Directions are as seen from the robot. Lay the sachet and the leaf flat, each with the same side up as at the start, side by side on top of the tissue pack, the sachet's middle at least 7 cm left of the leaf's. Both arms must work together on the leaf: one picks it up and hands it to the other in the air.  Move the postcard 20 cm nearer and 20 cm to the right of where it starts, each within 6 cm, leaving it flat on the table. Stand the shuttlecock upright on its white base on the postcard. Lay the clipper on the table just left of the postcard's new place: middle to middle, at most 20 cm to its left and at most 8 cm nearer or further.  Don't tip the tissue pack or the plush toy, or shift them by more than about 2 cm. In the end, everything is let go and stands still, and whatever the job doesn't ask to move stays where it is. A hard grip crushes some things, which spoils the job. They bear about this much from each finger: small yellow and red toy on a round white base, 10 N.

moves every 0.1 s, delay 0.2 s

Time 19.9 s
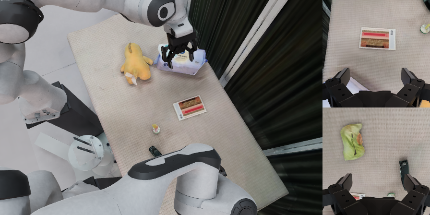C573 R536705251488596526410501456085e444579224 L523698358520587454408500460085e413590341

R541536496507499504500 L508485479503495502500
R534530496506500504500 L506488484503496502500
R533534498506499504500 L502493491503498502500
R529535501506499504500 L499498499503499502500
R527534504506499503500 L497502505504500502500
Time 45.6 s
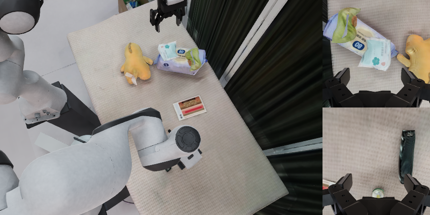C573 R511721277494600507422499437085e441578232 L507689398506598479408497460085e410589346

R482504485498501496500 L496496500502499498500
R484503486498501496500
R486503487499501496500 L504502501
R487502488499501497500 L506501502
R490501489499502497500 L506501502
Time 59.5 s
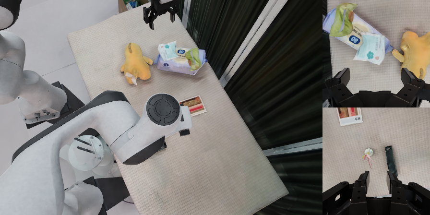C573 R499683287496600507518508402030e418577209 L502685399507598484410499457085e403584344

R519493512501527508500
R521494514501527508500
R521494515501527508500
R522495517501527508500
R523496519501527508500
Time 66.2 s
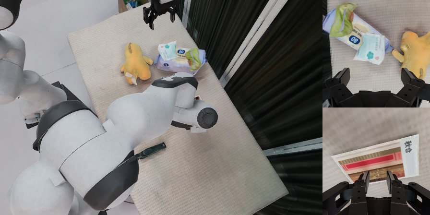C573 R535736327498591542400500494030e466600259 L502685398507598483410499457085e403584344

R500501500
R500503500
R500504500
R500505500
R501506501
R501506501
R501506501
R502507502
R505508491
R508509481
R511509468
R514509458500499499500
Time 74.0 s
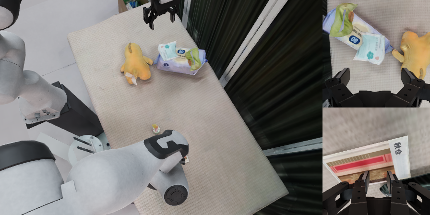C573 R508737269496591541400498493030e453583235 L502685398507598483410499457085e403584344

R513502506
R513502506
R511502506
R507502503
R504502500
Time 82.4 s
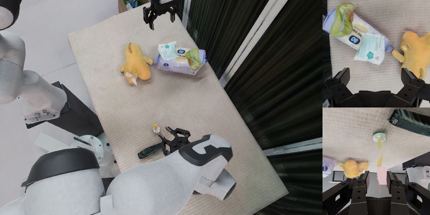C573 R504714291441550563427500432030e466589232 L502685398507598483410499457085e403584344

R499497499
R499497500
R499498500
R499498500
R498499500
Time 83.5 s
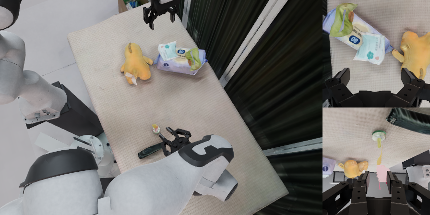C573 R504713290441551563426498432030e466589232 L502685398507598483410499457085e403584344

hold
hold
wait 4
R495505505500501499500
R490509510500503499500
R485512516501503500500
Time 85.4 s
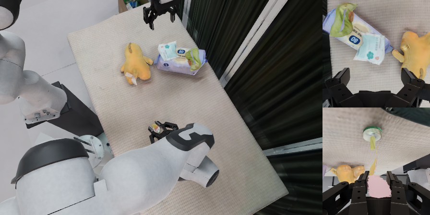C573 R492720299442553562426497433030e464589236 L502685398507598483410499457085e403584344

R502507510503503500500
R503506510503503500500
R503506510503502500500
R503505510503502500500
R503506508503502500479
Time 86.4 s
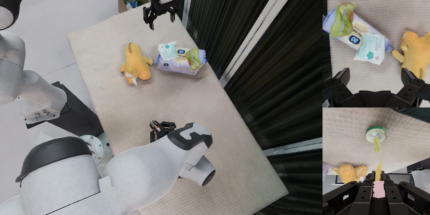C573 R492722301443551565424499435009e465590237 L502685398507598483410499457085e403584344

R502499500
hold
hold
R499499499
R499499499
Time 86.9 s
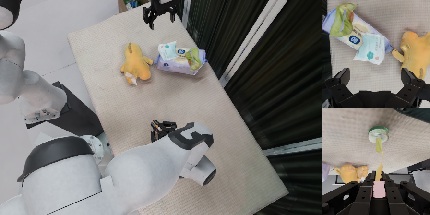C573 R493722302444551565424499435009e466590237 L502685398507598483410499457085e403584344

R499494499
R499490499
R499485499
R499482499
R498483498
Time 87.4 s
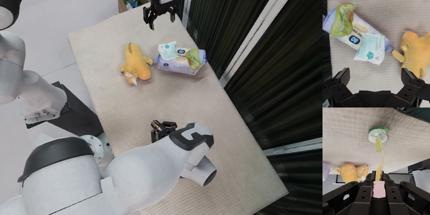C573 R493722302444551565424499435009e466590237 L502685398507598483410499457085e403584344

R497485497
R496488497
R496490496
R495492496
R495492496
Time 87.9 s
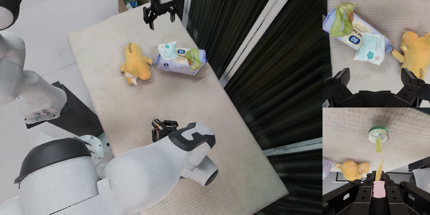C573 R494719303444550566424501435009e465589236 L502685398507598483410499457085e403584344

R495493496
R495494495
R495497495
R496499497
R498501498
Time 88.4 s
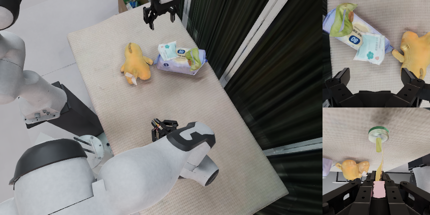C573 R493717302444550566424499435009e463588236 L502685398507598483410499457085e403584344

R500502499
R501503500
R502503500
R502502500
R502502500
R502502500
R502502500
R502502501
R501502501
R501502501
R501502501
R501502501
R501502501
R501502501
R501502501
R501501501
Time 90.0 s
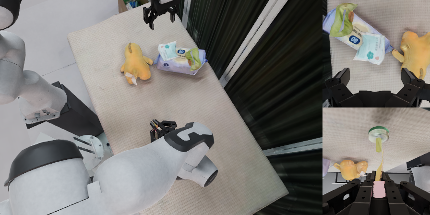C573 R492717301443551565424499435009e462588236 L502685398507598483410499457085e403584344

R501500501
R501500501
hold
hold
hold
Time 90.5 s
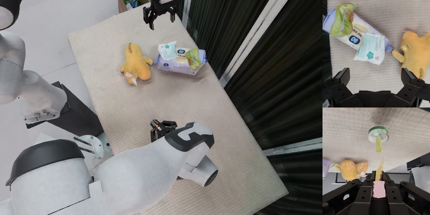C573 R493717301443551565424499435009e463588236 L502685398507598483410499457085e403584344

hold
R504491491
R507481482
R511473473
R513465467
R514462463
R513461461
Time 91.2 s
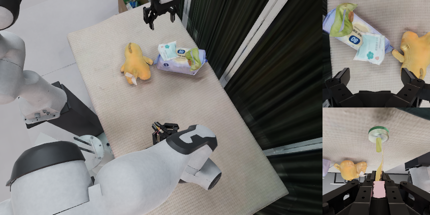C573 R495715297443551564425499434009e462587234 L502685398507598483410499457085e403584344

R513466460
R513470460
R513480460
R513488459
R512500461
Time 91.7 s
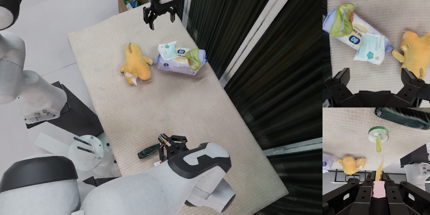C573 R502706283443551564425500434009e459584228 L502685398507598483410499457085e403584344

R512509463
R512518466
R511523470
R508519478502499502500
R507517483502499502500
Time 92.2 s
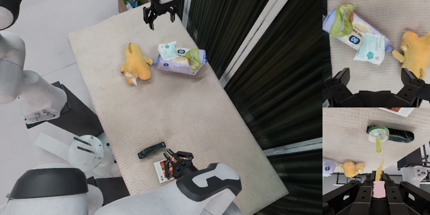C573 R507708268445553564424499435009e461586225 L502685398507598483410499457085e403584344

R506514486
R506511487
R505508489
R504507492
R502506495
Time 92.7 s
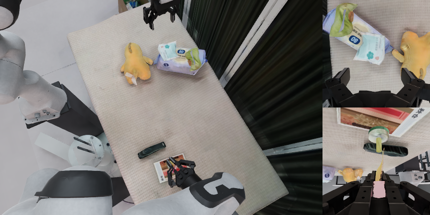C573 R510716262444552564424498435009e469590224 L502685398507598483410499457085e403584344

R501506497
R500506498
R500506498
R501507498
R501504499
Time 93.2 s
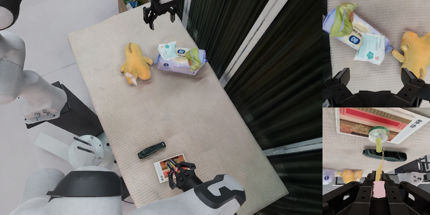C573 R510720261443552564424498435009e472592224 L502685398507598483410499457085e403584344

R502502499
R502500499
R502498499
R502498499501501500523
R502498499501501500523
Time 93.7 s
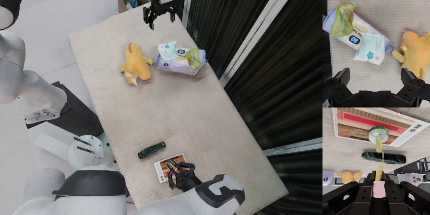C573 R510722260443551564425498434009e473594225 L502685398507598483410499457085e403584344

R501498500501501500523
R501498501501501500511
R500498502
R499498502
R499498502
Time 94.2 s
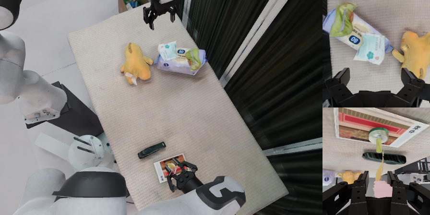C573 R510721260443551564424498435032e473594224 L502685398507598483410499457085e403584344

R499499502
R500499501
R500499501
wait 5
R505495495
R510490490
R516485483
R520482477
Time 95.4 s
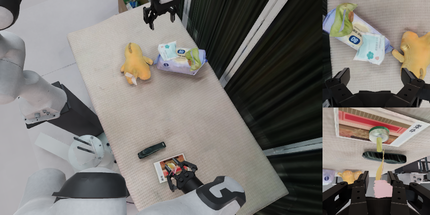C573 R511721260443550565424499435032e474594223 L502685398507598483410499457085e403584344

R524478469
R526475464497498500500
R520478469490498495500
R514482477484498490500
R502479486480498487540
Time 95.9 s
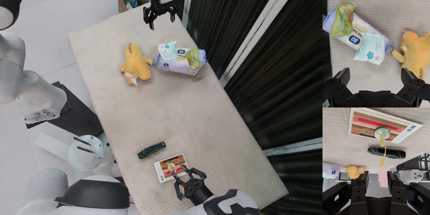C573 R519714252445550567423501436032e473593221 L502685398507598483410499457085e403584344

R492473492478498485540
R483468494479498486540
R477465494481499487540
R474463491483500488529
R473463488485500488517
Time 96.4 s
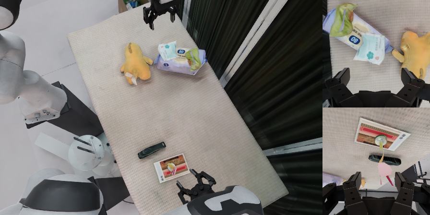C573 R523706247453569555424500435062e461585221 L502685398507598483410499457085e403584344

R473463487485500488505
R473462487485500488500
R478473491489500491500
R484485496492500493500
R489497498495500496500
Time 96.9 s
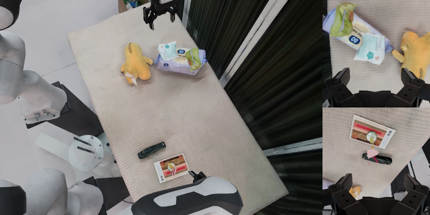C573 R516691243462582543424500435085e439577219 L502685398507598483410499457085e403584344

R493505498495500498500
R496508498495500499500
R497507498495500499500
R498504500496500499500
R498501500
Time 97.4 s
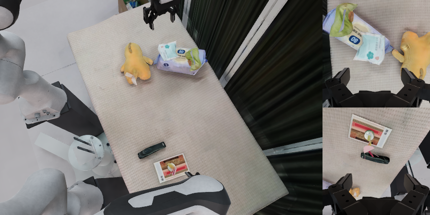C573 R513688243466585541424500435085e430576218 L502685398507598483410499457085e403584344

R499499499
R499497498
R499497498
R499497499
R499498500
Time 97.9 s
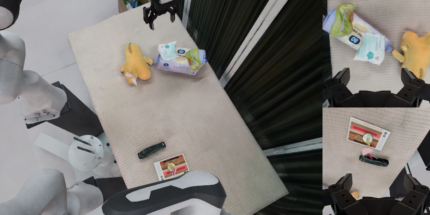C573 R513690243466586538424499435085e430576218 L502685398507598483410499457085e403584344

hold
hold
hold
hold
hold
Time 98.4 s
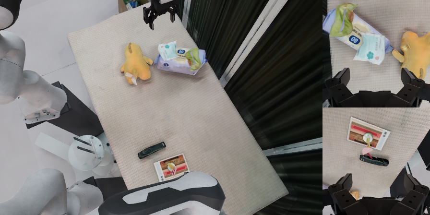C573 R513689243467586538424499435085e429576218 L502685398507598483410499457085e403584344

hold
hold
hold
hold
hold
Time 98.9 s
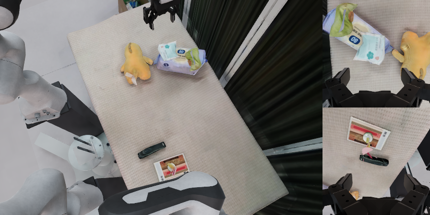C573 R513689243467586538424499435085e429576218 L502685398507598483410499457085e403584344

hold
hold
hold
hold
hold
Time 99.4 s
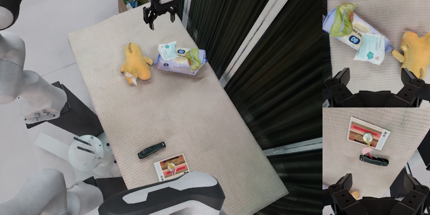C573 R513689243467586538424499435085e429576218 L502685398507598483410499457085e403584344

done
